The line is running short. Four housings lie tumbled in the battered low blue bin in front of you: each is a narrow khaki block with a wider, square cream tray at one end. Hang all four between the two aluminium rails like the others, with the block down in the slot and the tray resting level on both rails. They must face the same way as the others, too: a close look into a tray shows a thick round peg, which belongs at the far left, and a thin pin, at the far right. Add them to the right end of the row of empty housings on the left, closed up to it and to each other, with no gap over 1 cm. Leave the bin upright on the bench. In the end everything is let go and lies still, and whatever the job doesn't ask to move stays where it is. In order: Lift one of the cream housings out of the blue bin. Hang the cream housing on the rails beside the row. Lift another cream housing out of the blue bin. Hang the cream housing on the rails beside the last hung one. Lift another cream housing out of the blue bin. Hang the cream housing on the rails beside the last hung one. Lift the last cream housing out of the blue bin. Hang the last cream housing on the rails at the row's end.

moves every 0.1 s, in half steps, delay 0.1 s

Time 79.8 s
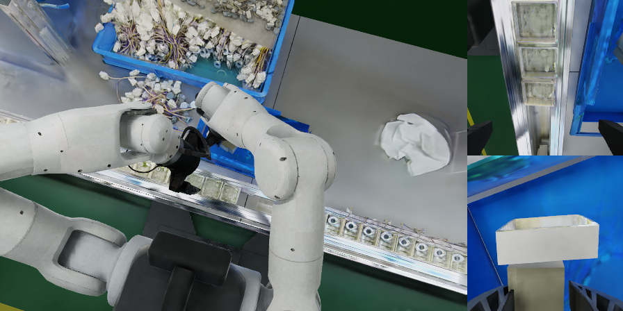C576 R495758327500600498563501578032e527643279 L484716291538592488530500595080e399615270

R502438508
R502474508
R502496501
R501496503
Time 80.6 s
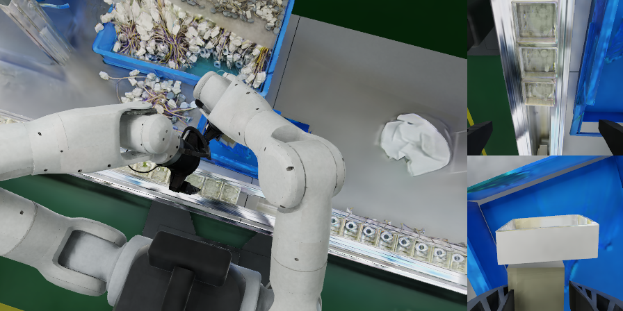C576 R495748328500600500563500578032e528636275 L484716291538592488530500595080e399615270

hold
R500498504501500503490e507500500
R499490513502498516490e528498497
R498478522504496534490e559496493
R507462526506492547490e591496485
R519446519508488555490e611500476
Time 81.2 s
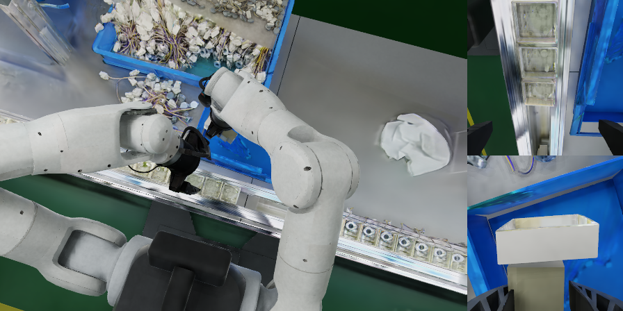C576 R494744331484599502559508581032e536636274 L484716291538592488530500595080e399615270

R532434509509482560490e625506464
R548428488510476559490e628514452
R564430467510472554490e625522442
R575438446510468547490e615528436
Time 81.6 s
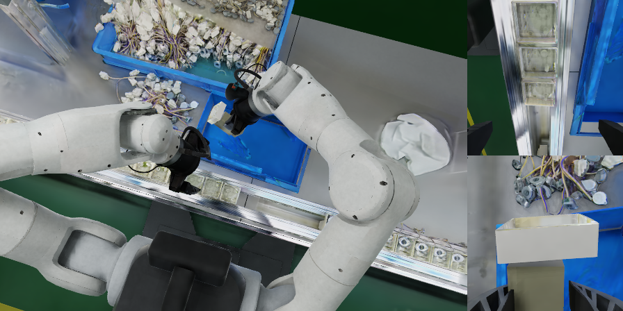C576 R500731330445584501535522591032e559637267 L484716291538592488530500595080e399615270

R582452436510470540490e602530434
R575468434509474530490e582530439
R563482443508478522490e560526448
R538490463506488513490e535518468
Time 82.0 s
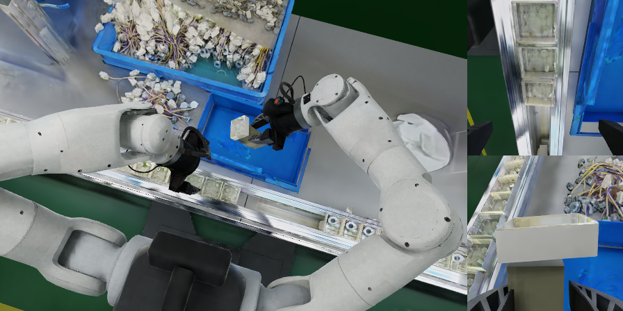C576 R515722317427568491507521597032e577642255 L484716291538592488530500595080e399615270

R516496486501496506490e514508485
R503498495
hold
hold
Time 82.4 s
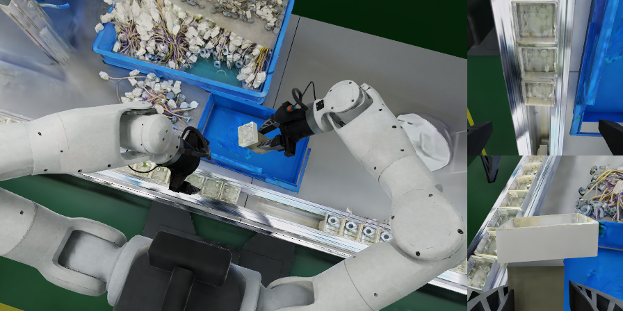C576 R518721314425565489503520598032e581644252 L484716291538592488530500595080e399615270

hold
L511496509495496497500e507500507
L537486535485486490500e523500527
L566476568477474480500e542504549
L586474596474466474500e554510563
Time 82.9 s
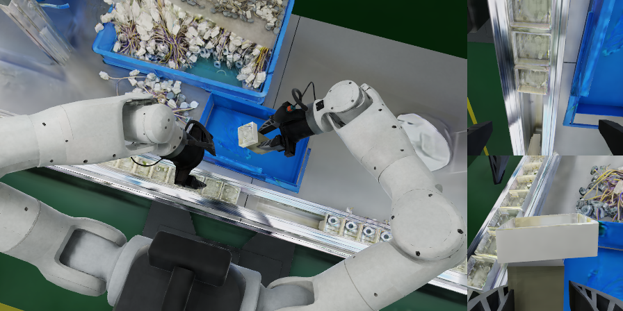C576 R518721314425565489503520598032e581644252 L490713295545588485523505597080e402616274

L588476607474466474500e558518568
L577482599479472477500e551522561
L551490568489482484500e533518540
L520500527495494492500e515508517
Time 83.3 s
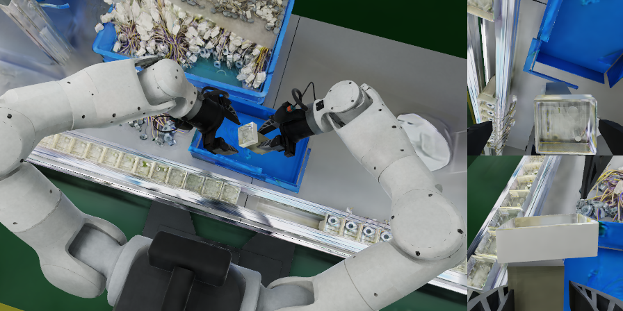C576 R518721314425565489503520598032e581644252 L506708315563576483504518598080e412618284

L504502505
hold
hold
hold
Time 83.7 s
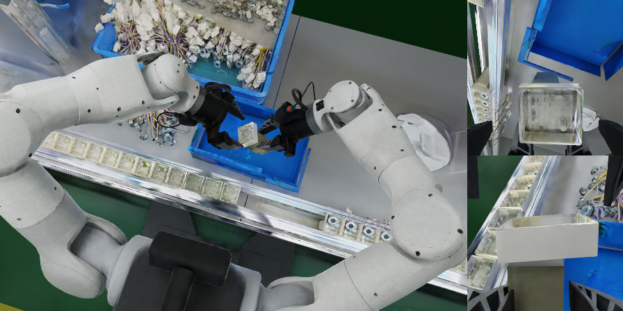C576 R518721314425565489503520598032e581644252 L508708316565574483503519598080e414619286

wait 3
L510512499e513500506
L525534497497496501500e534504517
L528542494e537506519
L514524493e520506513
L505506496
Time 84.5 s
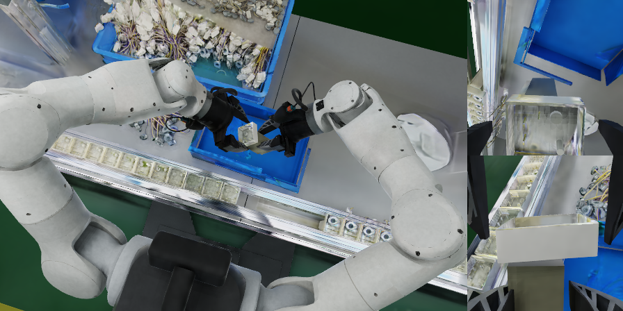C576 R518721314425565489503520598032e581644252 L512714316565574483501521598080e419620289

hold
hold
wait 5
L500498500500500500460
L500500500500500500460
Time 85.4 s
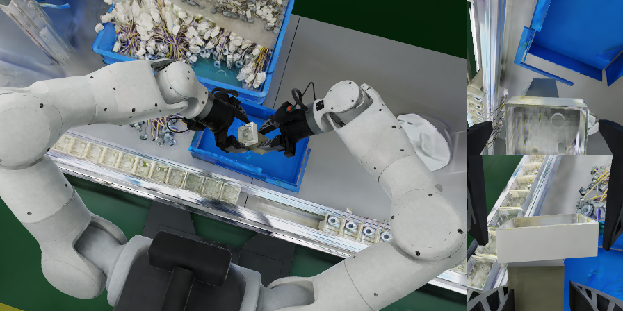C576 R518721314425565489503520598032e581644252 L512714316565574483501521598073e419620289

L500500500500500500473
L500498500500500500489
L500498500500500500489
L500500500500500500489
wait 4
R500502500500502500514
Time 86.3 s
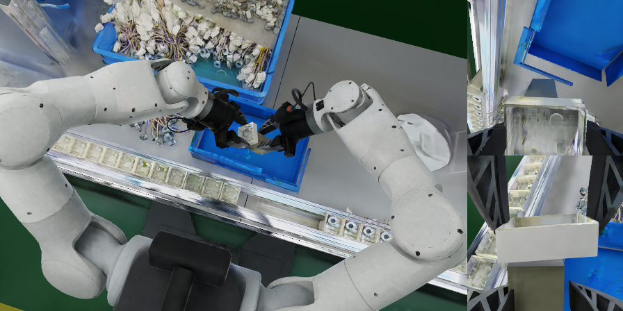C576 R518721314425565489503520598032e581644252 L512714316565574484501521598051e419620289

R500502500500500500514
R500500500500500500510
hold
hold
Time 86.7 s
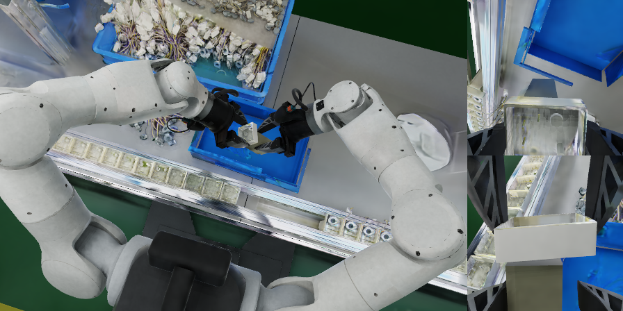C576 R518721314425565489503520598044e581644251 L512714316565574483501521598051e419620289

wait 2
R533470504500500500536
R567442510500500500536
R587426520503504499522
R586428517503504499505
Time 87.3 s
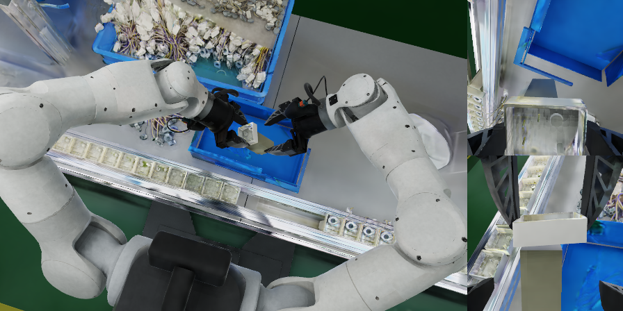C576 R526714314425565488502521598077e581643250 L512714316565574483501521598051e419620289

R552456512
R519486507
hold
hold
